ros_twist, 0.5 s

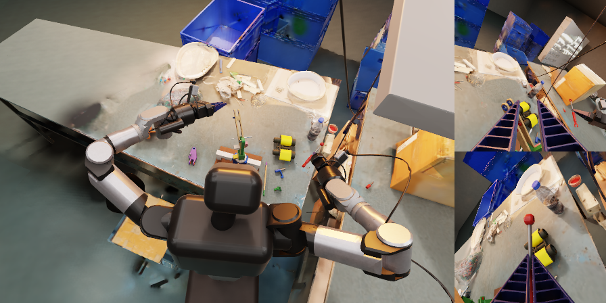R 397 -393 241, 89 3 -45, -30 -70 -64, 6. L 532 44 388, 59 -79 -14, -60 -56 57, 27. Camera -172 -22 1221, 49 3 -87, 8 -100 1

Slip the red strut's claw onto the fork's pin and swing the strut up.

right_twist: {linear: {x: 0.054, y: 0.107, z: 0.048}, angular: {x: -0.02, y: -0.14, z: 0.21}}
right_gripper: {position: 0.000}
left_twist: {linear: {x: 0.000, y: 0.000, z: 0.000}, angular: {x: 0.00, y: 0.00, z: 0.00}}
left_gripper: {position: 0.028}
